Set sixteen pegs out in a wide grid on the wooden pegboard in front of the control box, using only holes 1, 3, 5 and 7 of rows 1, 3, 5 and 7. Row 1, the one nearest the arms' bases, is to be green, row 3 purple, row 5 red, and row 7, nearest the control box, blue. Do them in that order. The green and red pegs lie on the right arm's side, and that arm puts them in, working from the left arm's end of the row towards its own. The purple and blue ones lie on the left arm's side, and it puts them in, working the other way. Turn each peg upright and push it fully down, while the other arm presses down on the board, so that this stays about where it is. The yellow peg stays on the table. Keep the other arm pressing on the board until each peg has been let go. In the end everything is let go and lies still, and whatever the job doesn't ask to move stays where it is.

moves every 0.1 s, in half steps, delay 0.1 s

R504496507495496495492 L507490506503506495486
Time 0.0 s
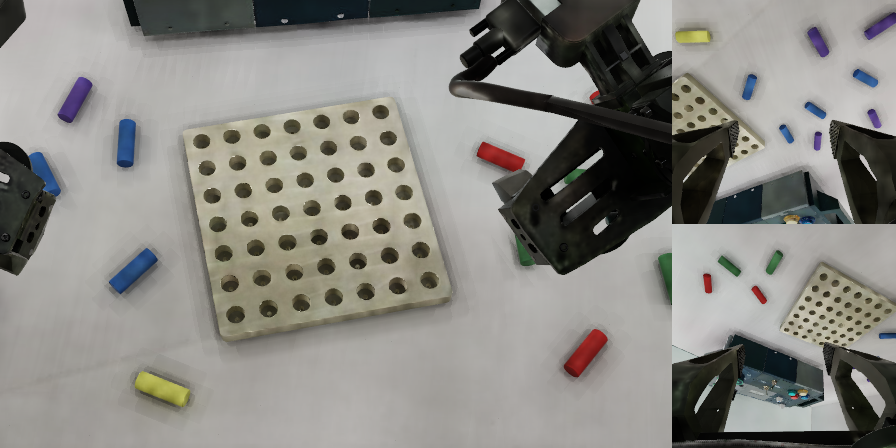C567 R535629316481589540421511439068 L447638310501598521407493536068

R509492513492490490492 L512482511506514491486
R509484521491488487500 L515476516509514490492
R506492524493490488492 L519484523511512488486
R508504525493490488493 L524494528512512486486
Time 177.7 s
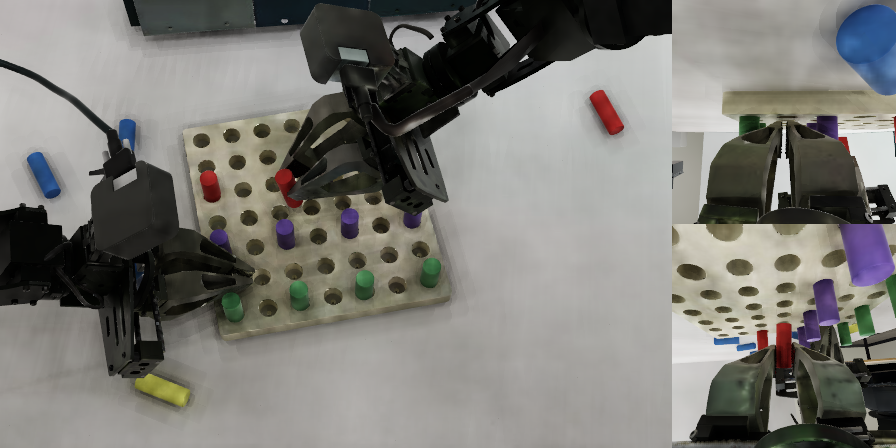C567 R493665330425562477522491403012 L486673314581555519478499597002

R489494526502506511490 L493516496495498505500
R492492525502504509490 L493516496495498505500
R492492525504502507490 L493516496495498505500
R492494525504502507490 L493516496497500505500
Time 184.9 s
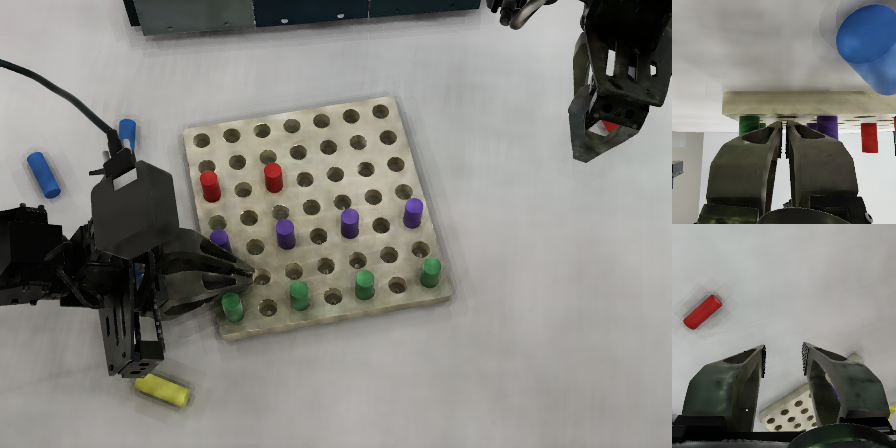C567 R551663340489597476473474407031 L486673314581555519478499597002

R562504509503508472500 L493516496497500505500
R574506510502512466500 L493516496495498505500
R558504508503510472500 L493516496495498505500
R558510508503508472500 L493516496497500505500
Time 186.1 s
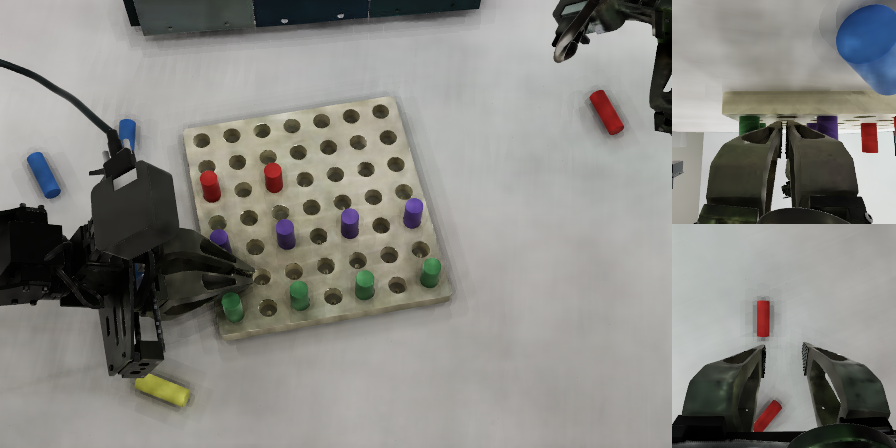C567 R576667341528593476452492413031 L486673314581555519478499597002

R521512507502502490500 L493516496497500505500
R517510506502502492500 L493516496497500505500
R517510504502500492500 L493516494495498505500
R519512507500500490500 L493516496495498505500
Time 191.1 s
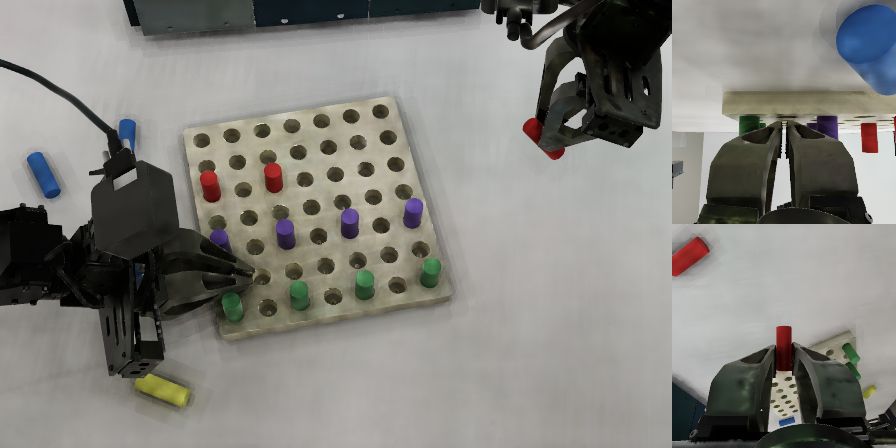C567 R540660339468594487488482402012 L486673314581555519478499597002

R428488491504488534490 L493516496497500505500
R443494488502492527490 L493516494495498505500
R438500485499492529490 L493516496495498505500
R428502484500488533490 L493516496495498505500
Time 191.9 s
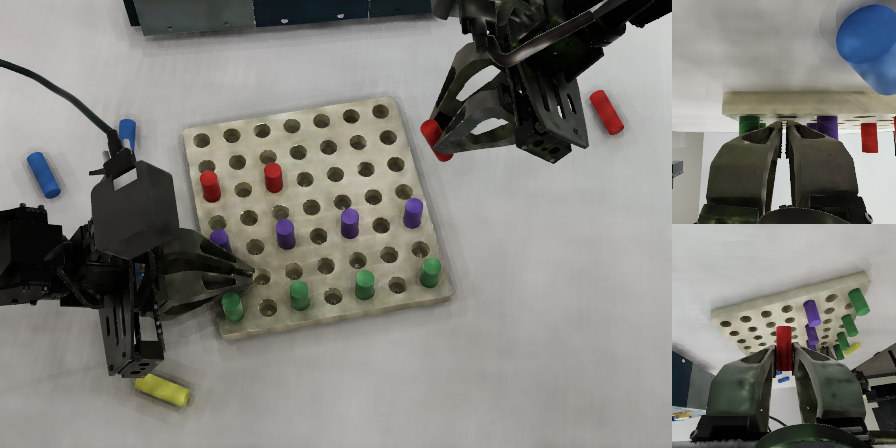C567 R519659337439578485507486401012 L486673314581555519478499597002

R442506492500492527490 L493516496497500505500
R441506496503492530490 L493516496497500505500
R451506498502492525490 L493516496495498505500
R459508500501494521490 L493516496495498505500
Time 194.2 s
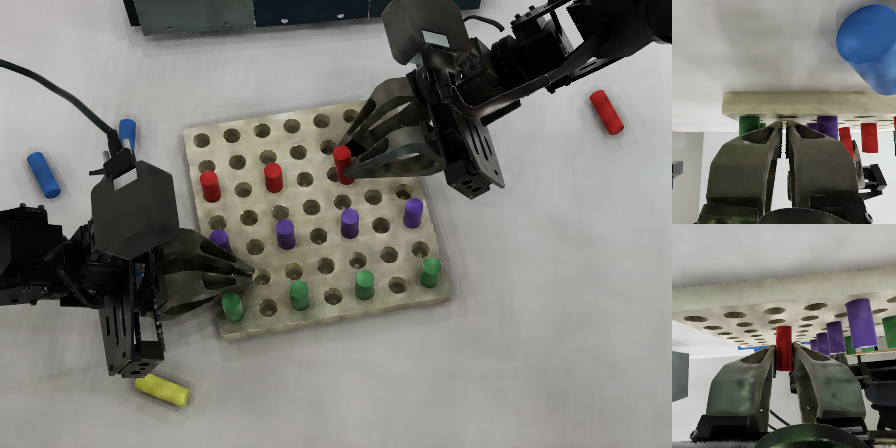C567 R503669337421557480519492402012 L486673314581555519478499597002

L493516496497500505500
L493516496497500505500
L493516494495498505500
L493516496495498505500
R498502500 L493516496495498505500
R494504499 L493516496497500505500
R493502502 L493516496497500505500
R494504507 L493516494495498505500
R493502511 L493516496495498505500
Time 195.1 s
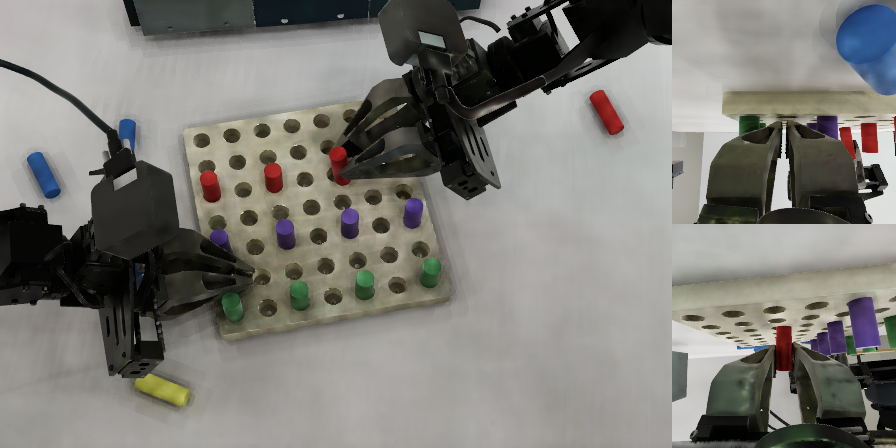C567 R502669337421557480520492402012 L486673314581555519478499597002

R494502509 L493516496495498505500
R494502507 L493516496497500505500
R495504503 L493516496497500505500
R497504503 L493516494495498505500
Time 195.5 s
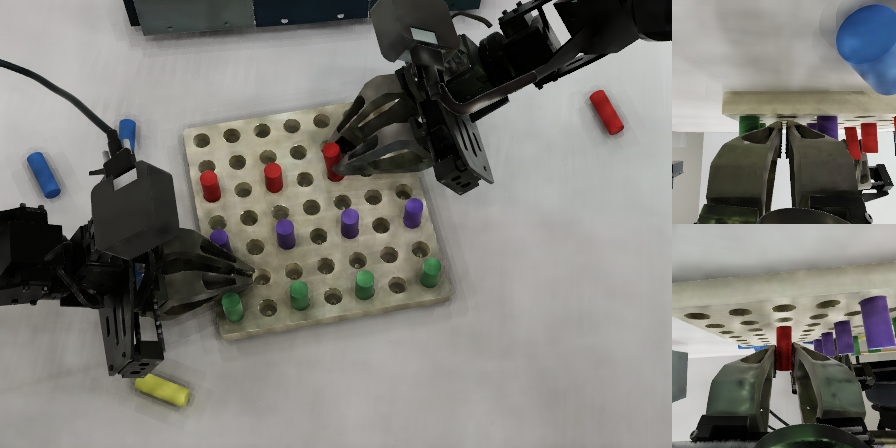C567 R501669338421557479520493402012 L486673314581555519478499597002

R497502503 L493516494495498505500
R497502503 L493516496495498505500
R499502504 L493516496495498505500
R499502504 L493516496497500505500
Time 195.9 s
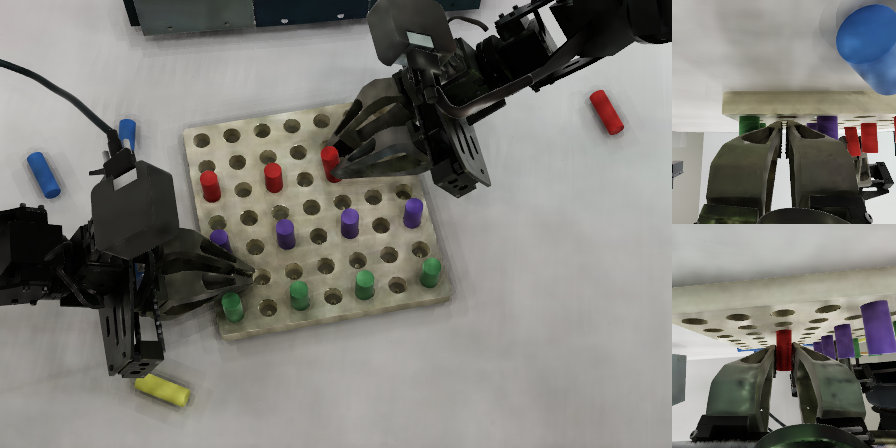C567 R501670337421557479520492402012 L486673314581555519478499597002

R499506504 L493516494495500505500
R502510500 L493516494495498505500
R504512499 L493516494495498505500
R504508499 L493516496497500505500
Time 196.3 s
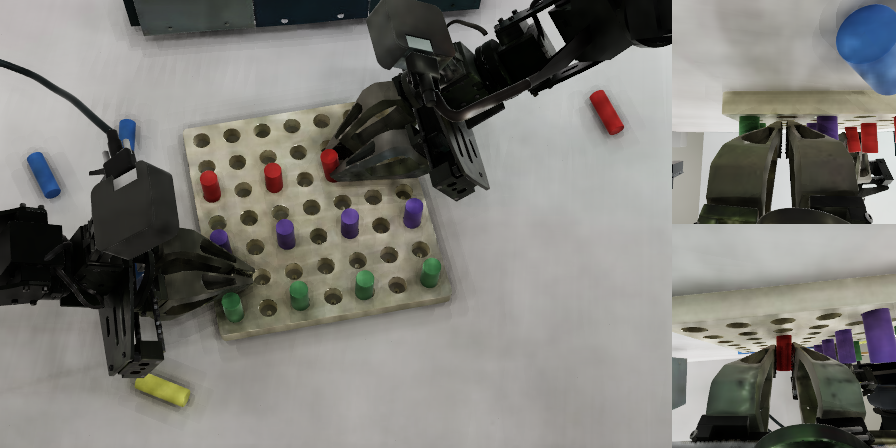C567 R501671337421557479520492402012 L486673314581555519478499597002

R504504499 L493516496497500505500
R504504499 L493516496495498505500
R504504499 L493516496495498505500
R504504499 L493516496497500505500
R504504499 L493516496497500505500
R504504499 L493516496495498505500
R504504499 L493516496495498505500
L493516496495498505500
L493516496497500505500
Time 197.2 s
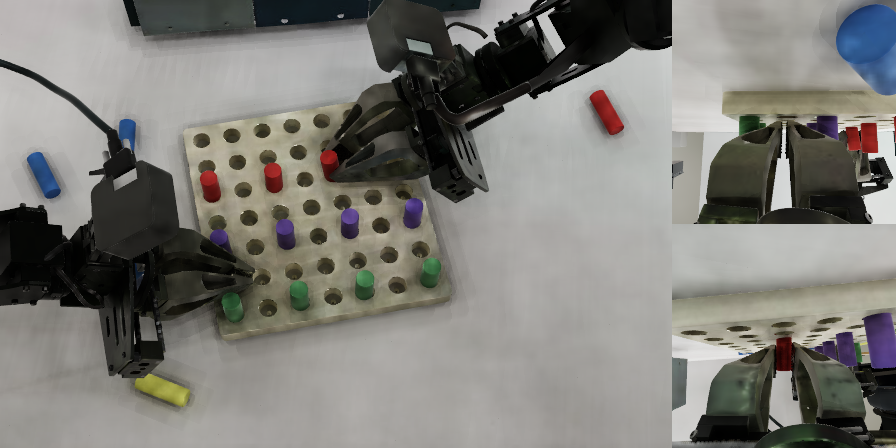C567 R501672337420557480520493402012 L486673314581555519478499597002

L493516496497500505500
R502502499500500498521 L493516496495498505500
R502502499500500498521 L493516494495498505500
R500500500500500500515 L493516496495498505500
R498496501 L493516496497500505500
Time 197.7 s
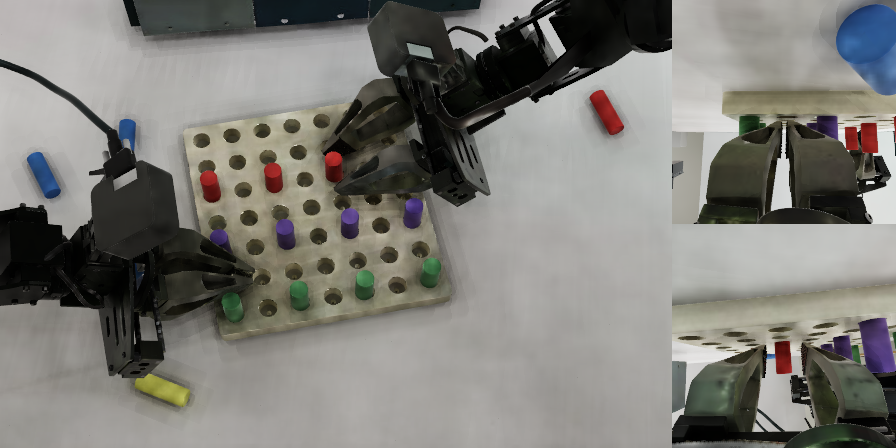C567 R501672337421558479520492402030 L486673314581555519478499597002

R500498502 L493516496497500505500
R500498502 L493516496495498505500
R500498502 L493516496495498505500
R504470507497504495500 L493516496497500505500
R512442509496508491500 L493516496497500505500
R521428513492516482500 L493516496495498505500
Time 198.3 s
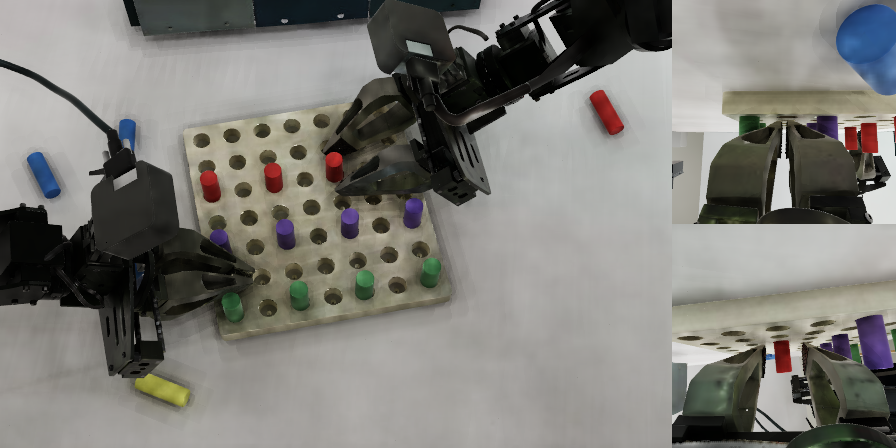C567 R502671337422559479518490402030 L486673314581555519478499597002

R530426520492522473500 L493516494495498505500
R540438522491524469500 L493516496497500505500
R544444521491524469500 L493516496495498505500
R552452523491526469500 L493516496495498505500
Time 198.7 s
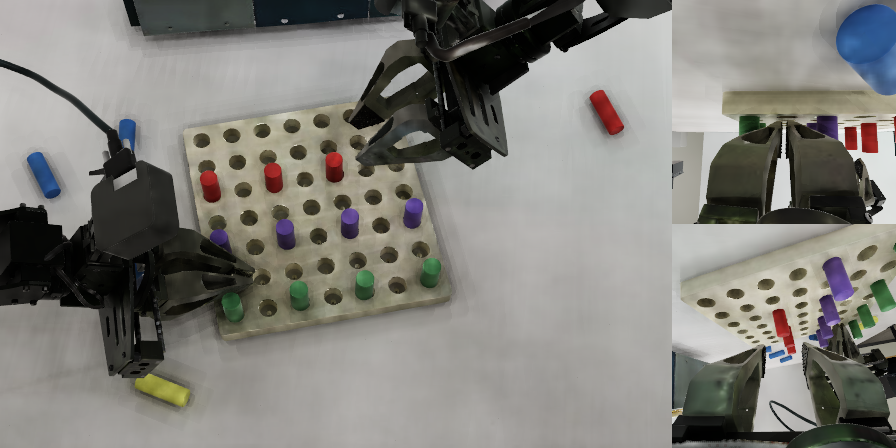C567 R507661339430569483502479402030 L486673314581555519478499597002

R556458524489526469500 L493516496497500505500
R559464527490524467500 L493516496497500505500
R559468529492524467500 L493516496495498505500
R558468533494524468500 L493516496495498505500
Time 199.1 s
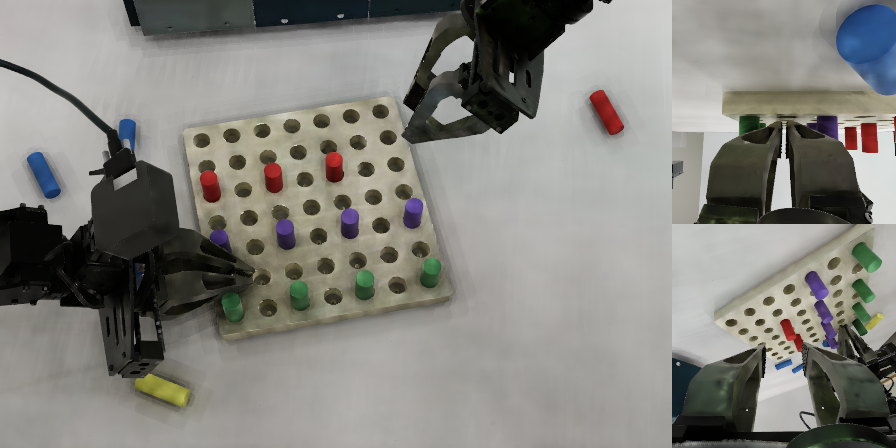C567 R517657341443581486481470407030 L486673314581555519478499597002

R559470535493524469500 L493516496497500505500
R561474538493524469500 L493516496497500505500
R563478538494524468500 L493516494495498505500
R563484536492524467500 L493516494495498505500
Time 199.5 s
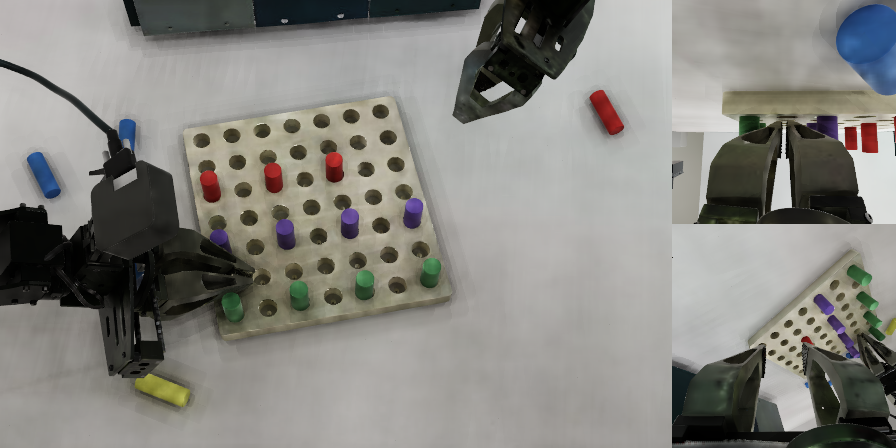C567 R527656344459590485460467414030 L486673314581555519478499597002

R561486536492524467500 L493516496495498505500
R562496534489524469500 L493516496495498505500
R562504534489524469500 L493516496497500505500
R562512532490524467500 L493516496497500505500
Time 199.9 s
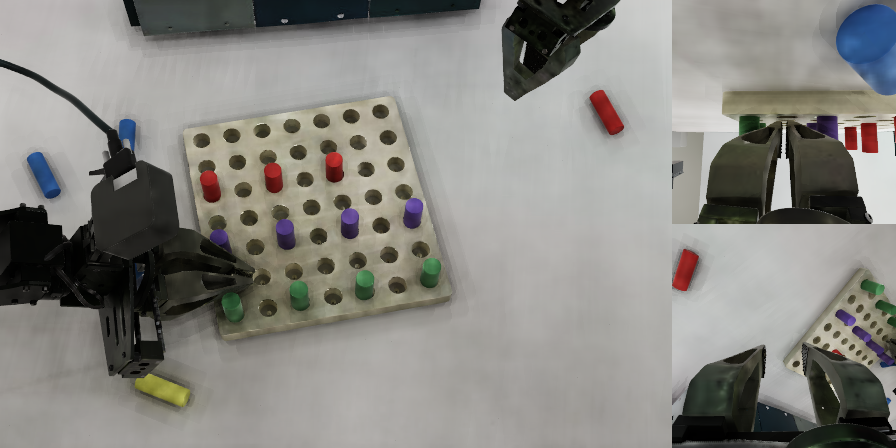C567 R538655348475595482441470425030 L486673314581555519478499597002

R560514531490524467500 L493516494495498505500
R558520531490526467500 L493516494495498505500
R556522530490526467500 L493516496495498505500
R551524529489524469500 L493516496495498505500
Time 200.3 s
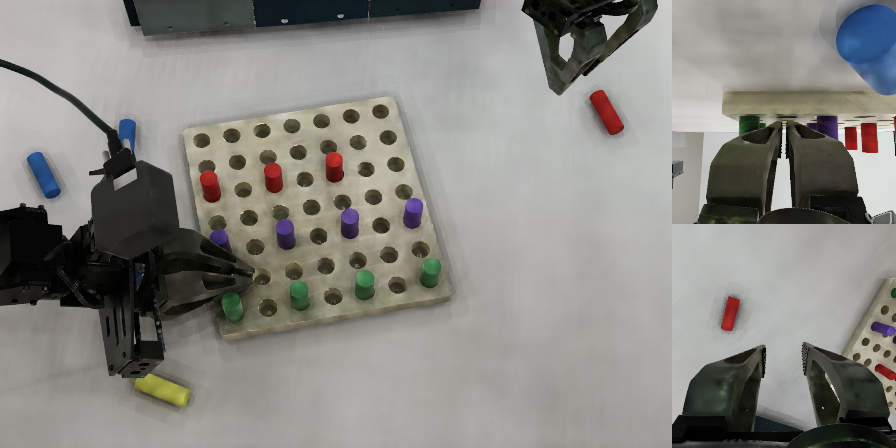C567 R548659352491597476424478438030 L486673314581555519478499597002

R543524525490520473500 L493516496497500505500
R532518522495514480500 L493516496497500505500
R524516520498512483500 L493516494495498505500
R520512519497512485500 L493516496495498505500
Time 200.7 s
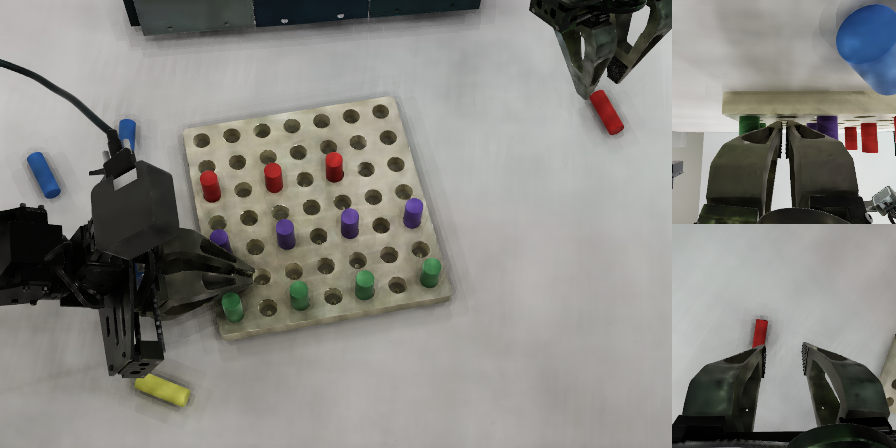C567 R555665354503595469415486449030 L486673314581555519478499597002

R515510516499510487500 L493516496495498505500
R511504515500506492500 L493516494495500505500
R508504516502506492500 L493516496497500505500
R509506515500506492500 L493516494495498505500
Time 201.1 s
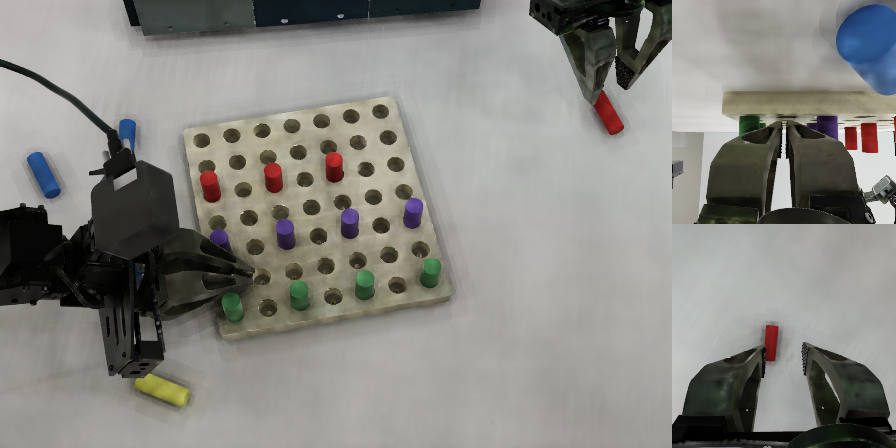C567 R557668354508593465412490454030 L486673314581555519478499597002

R506504516502506492500 L493516494495498505500
R507504514502506492500 L493516496495498505500
R504504515502504492500 L493516496497500505500
R503498513 L493516496497500505500
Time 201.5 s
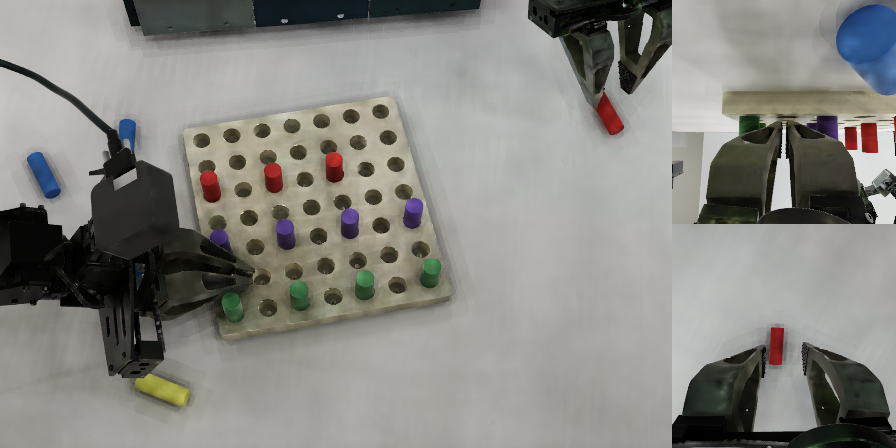C567 R558670355510592463410493458030 L486673314581555519478499597002

R501494513 L493516494495498505500
R499492514 L493516494495498505500
R499492514 L493516496495498505500
R497492514 L493516496495498505500
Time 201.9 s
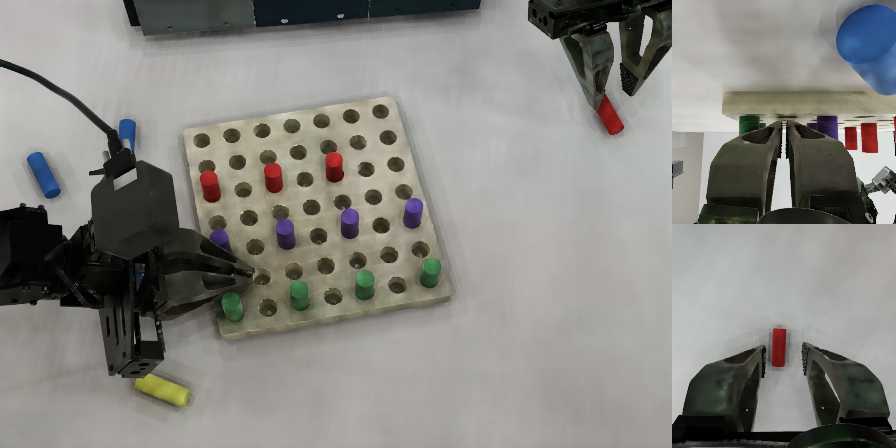C567 R559670355511592463409494458030 L486673314581555519478499597002

R498494508 L493516496497500505500
R499496506 L493516496497500505500
R497496503 L493516494495498505500
R497496503 L493516496495498505500
R498498501 L493516496495498505500
L493516494495500505500
L493516496497500505500
L493516494495498505500
R501506502499504496500 L493516494495498505500
R504516501496508491500 L493516496495498505500
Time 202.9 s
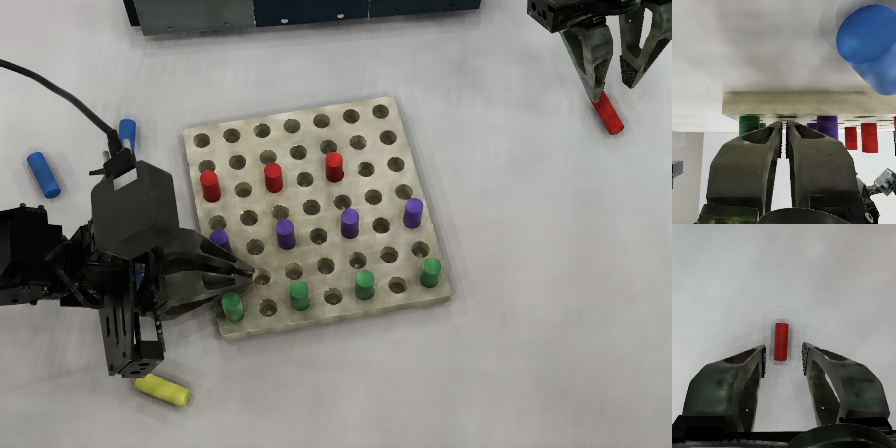C567 R559670356512593464409496459030 L486673314581555519478499597002

R502524499494508490500 L493516496495498505500
R503530497494508492500 L493516496497500505500
R501530496495504495500 L493516496497500505500
R501530496 L493516494495498505500
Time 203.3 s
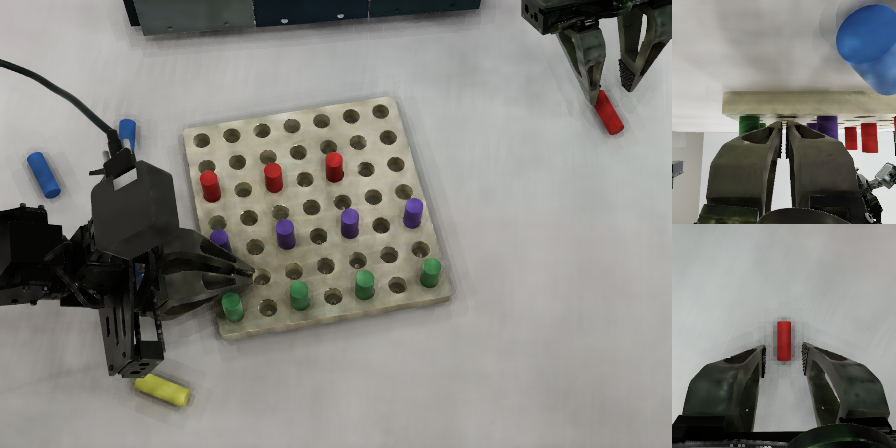C567 R559673357515591462407500463030 L486673314581555519478499597002

R501530496 L493516496495498505500
R501528496 L493516496495498505500
R499522494498500500470 L493516496497500505500
R500520490496500499470 L493516496497500505500
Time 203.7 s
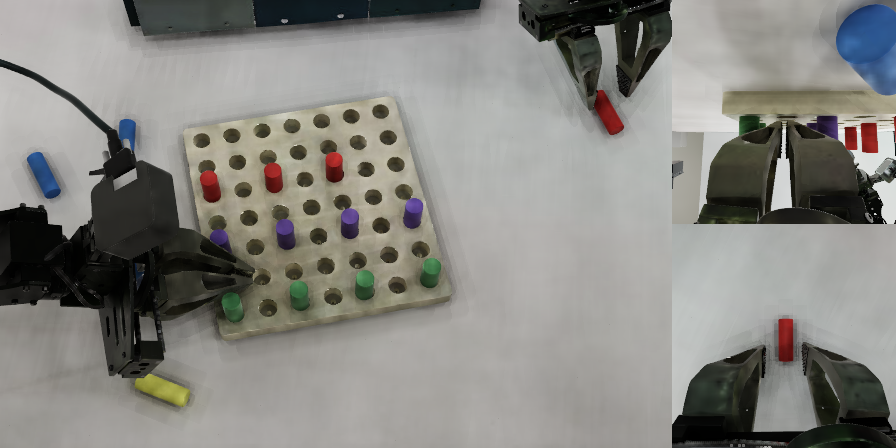C567 R559675358515591462407500463024 L486673314581555519478499597002

R501518488496500501484 L493516494495498505500
R498518489496500501491 L493516496495498505500
R499518487494500499491 L493516496495498505500
R500518490496498499491 L493516496497500505500
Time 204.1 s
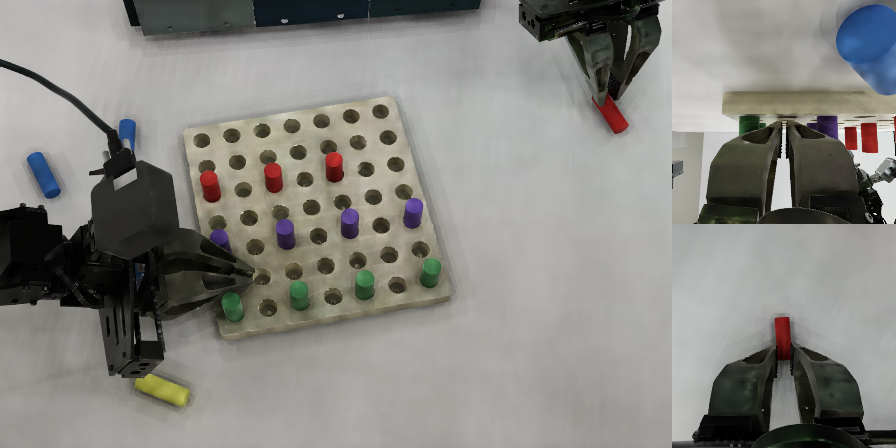C567 R559675358515592463407501464010 L486673314581555519478499597002

R501500488499494506491 L493516496497500505500
R501480486502490511491 L493516494495498505500
R507462481507482522491 L493516494495498505500
R513448481513478530492 L493516496495498505500
R513442479516478535492 L493516496495498505500
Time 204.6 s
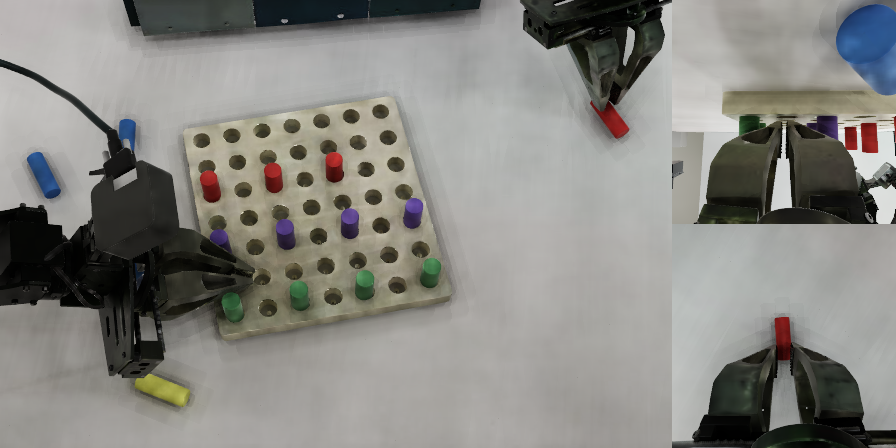C567 R559672355510593466411493455010 L486673314581555519478499597002

R513444472516478535492 L493516496497500505500
R502450466516478535492 L493516496497500505500
R493452461516478535492 L493516494495498505500
R483458461516478535492 L493516496495498505500
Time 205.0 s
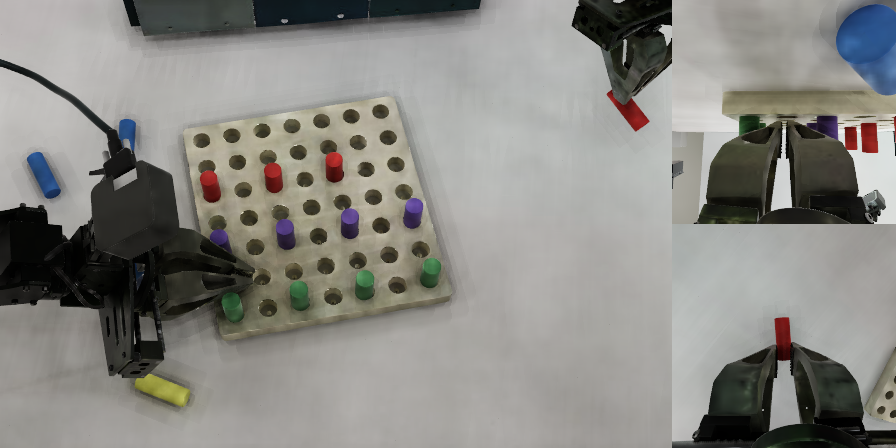C567 R559663351495597476422481440010 L486673314581555519478499597002

R475464459516478535492 L493516496495498505500
R466472461516478535492 L493516496497500505500
R460478461514476536492 L493516494495500505500
R455486464514476536492 L493516496495498505500
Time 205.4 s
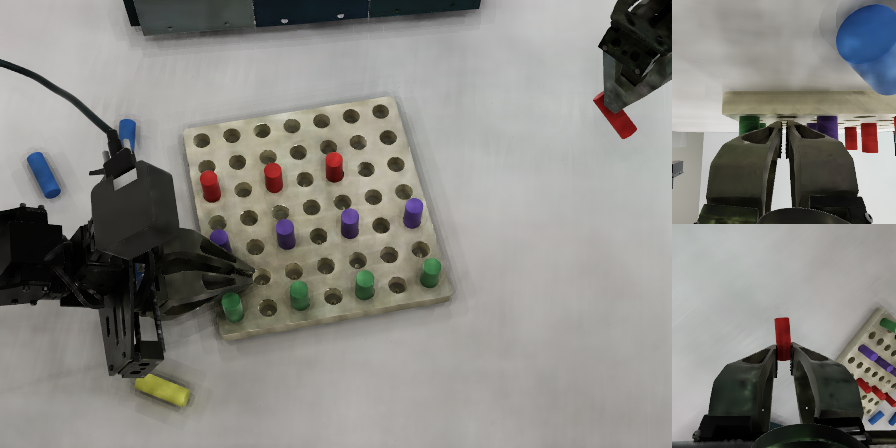C567 R554656345477596484438473426010 L486673314581555519478499597002

R452490468514478536492 L493516494495498505500
R451494474514480536492 L493516496497500505500
R448500475514480536492 L493516496497500505500
R446504478514478536492 L493516496495498505500
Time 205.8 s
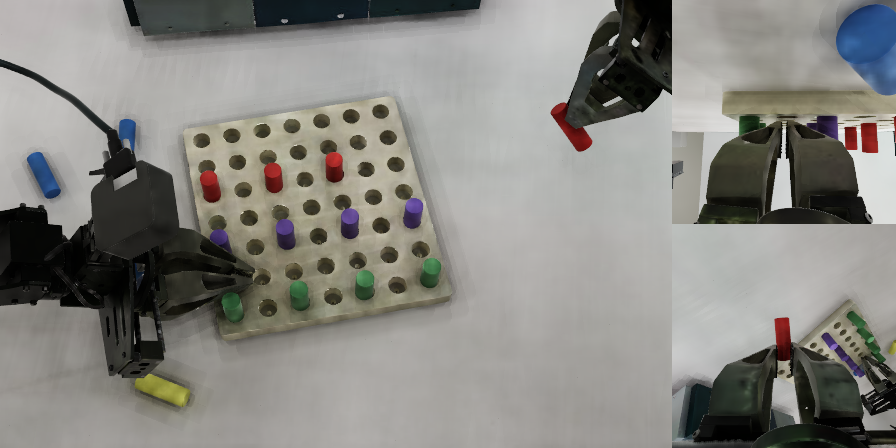C567 R545654340459591488458470414010 L486673314581555519478499597002

R445508480512478536492 L493516494495498505500
R445512482512478536492 L493516494495500505500
R441520481510478535492 L493516496497500505500
R439528481508478535492 L493516494495498505500
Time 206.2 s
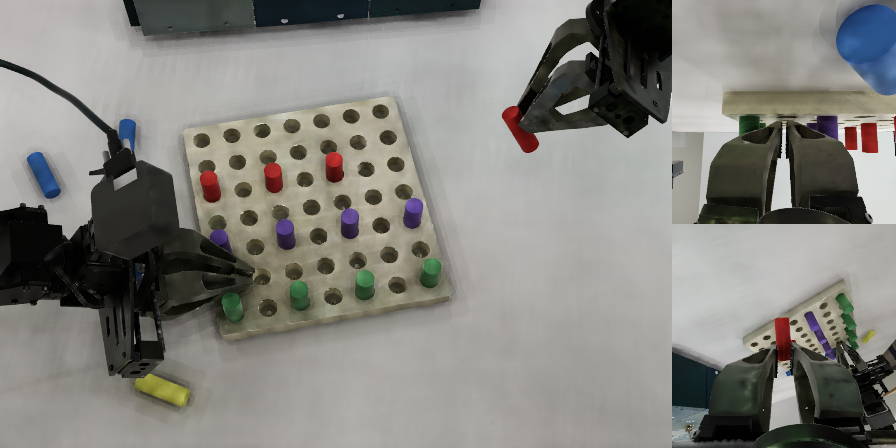C567 R535653339443581491479475406010 L486673314581555519478499597002

R438530485508476535492 L493516494495498505500
R441532488508476535492 L493516496495498505500
R442532494509476537492 L493516496497500505500
R447532499508478535492 L493516496497500505500
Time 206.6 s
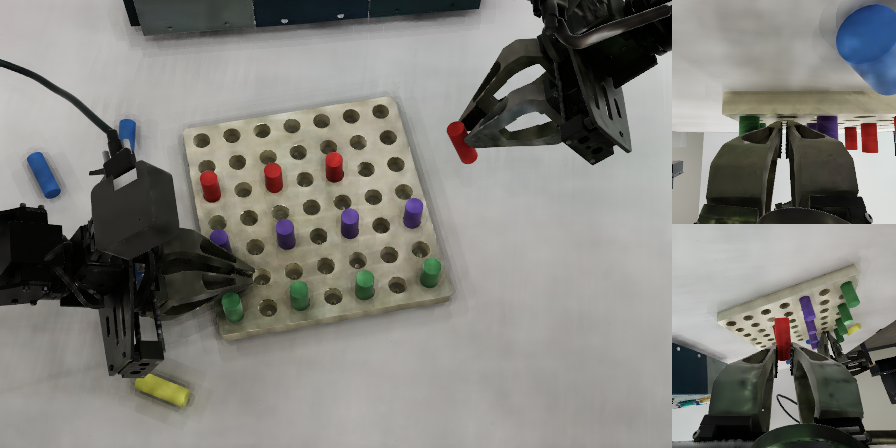C567 R525657337429569487500481402010 L486673314581555519478499597002

R454534503506480532492 L493516494495498505500
R469526499503488521492 L493516496495498505500
R478522499502490517492 L493516496495498505500
R481522502502490517500 L493516496497500505500
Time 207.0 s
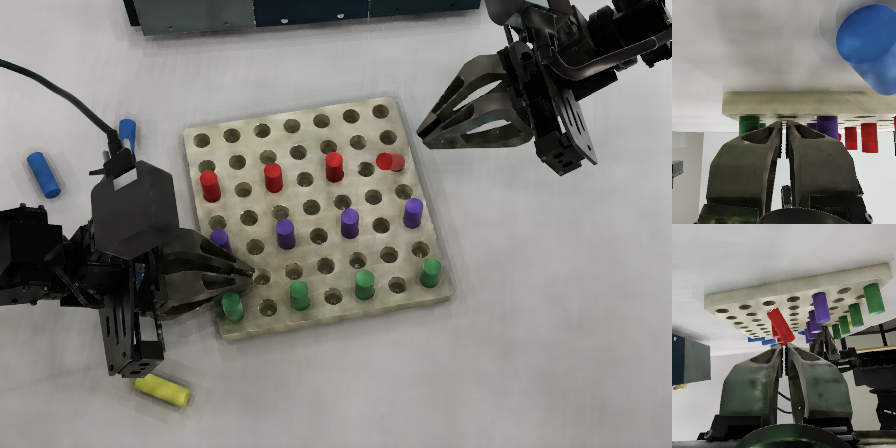C567 R519661338421558482514489402000 L486673314581555519478499597002

R484526500501492515500 L493516496497500505500
R488526499500494510500 L493516494495498505500
R500500500500500500500 L493516494495498505500
R500500500500500500500 L493516496495498505500
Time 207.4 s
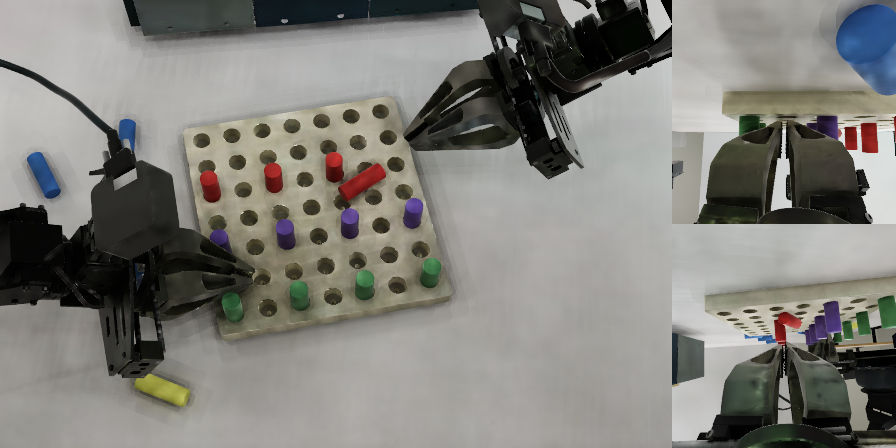C567 R517664339418554480519493402000 L486673314581555519478499597002

L493516496495498505500
L493516496497500505500
L493516496497500505500
R499494496490510498514 L493516494495498505500
R501488496485518494508 L493516494495498505500
